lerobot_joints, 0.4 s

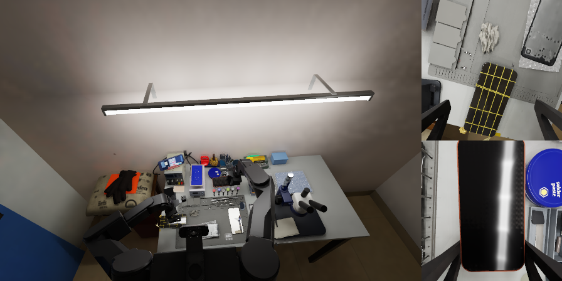R joints -75 20 111 -29 -25 58 -15, 584 -214 58, 9 40 -91, 99 6 12, 70. L joints 43 -43 -64 103 60 -21 -71, 364 134 105, 4 -32 -95, -95 -30 6, 99. Camera -124 -50 1196, 70 -4 -72, -7 -100 -2
{"right_j1.pos": -74.9, "right_j2.pos": 20.0, "right_j3.pos": 110.8, "right_j4.pos": -29.2, "right_j5.pos": -24.9, "right_j6.pos": 57.8, "right_j7.pos": -15.3, "right_grip.pos": 70, "left_j1.pos": 43.5, "left_j2.pos": -43.5, "left_j3.pos": -64.4, "left_j4.pos": 102.6, "left_j5.pos": 59.8, "left_j6.pos": -20.6, "left_j7.pos": -70.8, "left_grip.pos": 99}

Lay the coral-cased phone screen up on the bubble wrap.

{"right_j1.pos": -73.6, "right_j2.pos": 19.9, "right_j3.pos": 110.8, "right_j4.pos": -28.0, "right_j5.pos": -25.5, "right_j6.pos": 56.9, "right_j7.pos": -14.0, "right_grip.pos": 30, "left_j1.pos": 45.7, "left_j2.pos": -42.5, "left_j3.pos": -69.7, "left_j4.pos": 97.6, "left_j5.pos": 53.4, "left_j6.pos": -33.5, "left_j7.pos": -70.7, "left_grip.pos": 100}
